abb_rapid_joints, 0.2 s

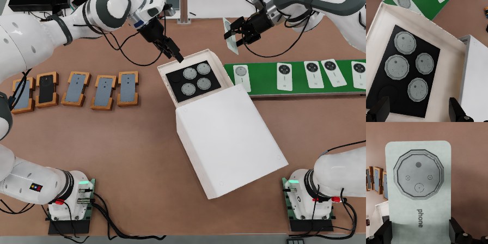R joints -10 11 30 -112 47 126 -13, 561 -188 304, -2 71 -71, 4 -71 -71, 74. L joints -19 10 -19 -102 -36 116 24, 434 40 362, -25 -55 -80, -64 -52 56, 78. Camera -76 3 1047, 35 2 -94, -1 -100 -2
T_ROB_R: MoveAbsJ [-9.8,11.2,29.6,-112.0,47.4,126.1,-12.6], vmax, fine, tool0;
T_ROB_R: g_MoveTo 73.6;
T_ROB_L: MoveAbsJ [-19.2,9.7,-19.4,-102.4,-35.9,115.6,23.5], vmax, fine, tool0;
T_ROB_L: g_MoveTo 77.8;

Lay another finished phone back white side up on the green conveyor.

T_ROB_R: MoveAbsJ [-9.4,7.2,26.6,-120.2,33.1,130.2,-5.4], vmax, fine, tool0;
T_ROB_R: g_MoveTo 63.8;
T_ROB_L: MoveAbsJ [-27.8,15.2,-20.8,-92.8,-11.9,110.7,13.8], vmax, fine, tool0;
T_ROB_L: g_MoveTo 72.2;
